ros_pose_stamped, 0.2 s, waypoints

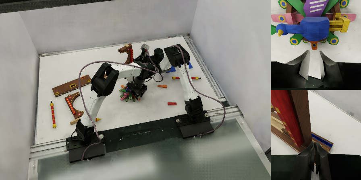R 511 -77 48, 49 87 -4, 87 -49 0, 0. L 214 -41 41, 22 15 -97, 53 -84 -1, 23. Camera -595 162 1148, 61 -14 -78, -22 -98 0
right_pose: {position: {x: 0.5113, y: -0.0767, z: 0.0477}, orientation: {x: -0.622, y: -0.364, z: -0.599, w: 0.350}}
right_gripper: {position: 0.0000}
left_pose: {position: {x: 0.2140, y: -0.0405, z: 0.0414}, orientation: {x: -0.952, y: -0.275, z: -0.126, w: 0.040}}
left_gripper: {position: 0.0227}

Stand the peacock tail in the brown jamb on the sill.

left_pose: {position: {x: 0.2142, y: -0.0388, z: 0.0267}, orientation: {x: -0.953, y: -0.272, z: -0.125, w: 0.039}}
left_gripper: {position: 0.0223}
